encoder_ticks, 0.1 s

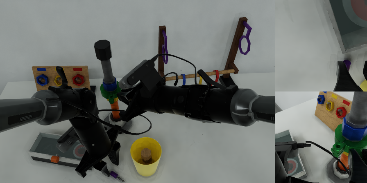R joints 38 116 -73 -49 -17 41, 412 79 160, 57 70 -44, 78 -63 0, 10. L joints -23 112 -66 -18 52 -67, 288 123 28, -13 -19 -97, 82 -57 1, 29. Camera 10 33 579, 70 2 -71, -1 -100 -4
2485,3370,1219,1487,1856,2512,10,1788,3320,1303,1849,2638,1282,29

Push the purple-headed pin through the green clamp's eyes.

2485,3370,1219,1487,1856,2512,0,1778,3329,1326,1831,2610,1292,30
